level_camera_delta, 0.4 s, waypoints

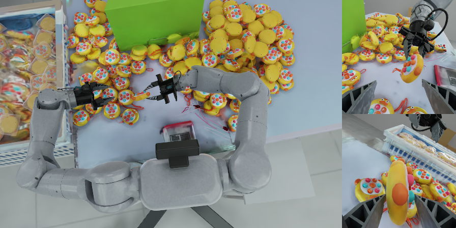R -129 1069 446, -92 35 -16, -31 -43 85, 35. L -288 1008 427, 85 39 35, 42 -11 -90, 60. Camera 1224, -1 95 31, 100 1 0

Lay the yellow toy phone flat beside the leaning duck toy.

R514545465557487502465 L449491486492491507501
